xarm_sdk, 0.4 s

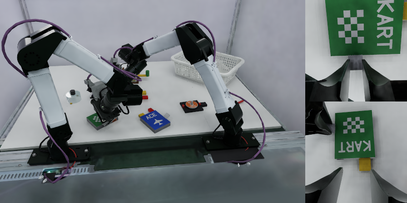R 245 119 79, -45 72 -52, 86 51 -4, 44. L 142 163 33, 53 38 -76, 60 -80 2, 22. Camera -575 52 607, 82 -9 -56, -11 -99 0
right.set_servo_cartesian([244.6, 118.8, 79.0, -175.1, -58.6, 116.5])
right.set_gripper_position(409)
left.set_servo_cartesian([142.4, 162.8, 33.4, 178.9, -40.8, 37.3])
left.set_gripper_position(201)

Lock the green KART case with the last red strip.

right.set_servo_cartesian([248.7, 47.3, 98.4, -170.7, -44.0, 93.3])
right.set_gripper_position(357)
left.set_servo_cartesian([142.5, 163.1, 33.6, 178.5, -40.5, 37.8])
left.set_gripper_position(107)
